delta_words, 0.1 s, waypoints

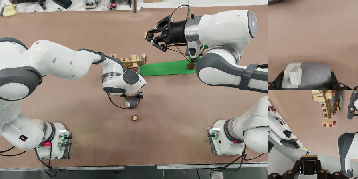R 63 546 441, -69 60 40, -23 34 -91, 30. L -22 987 305, 2 100 1, 100 -2 -7, 76. Camera 1032, -1 94 35, 100 1 0

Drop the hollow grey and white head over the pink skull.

R near 1 tipaway 0 close 30 L left 1 tipaway 0 close 41
